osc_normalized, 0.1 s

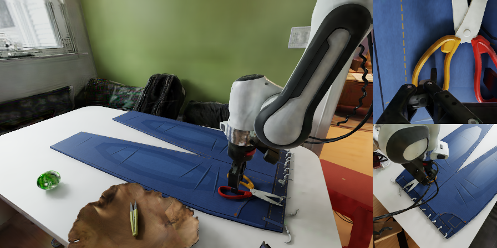R 492 162 22, -1 0 -100, -38 93 0, 65. Camera 240 560 452, 71 -56 -43, -62 -78 -3

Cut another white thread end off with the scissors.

[-0.001, -0.002, 0.002, -0.001, 0.002, 0.004, -0.38]
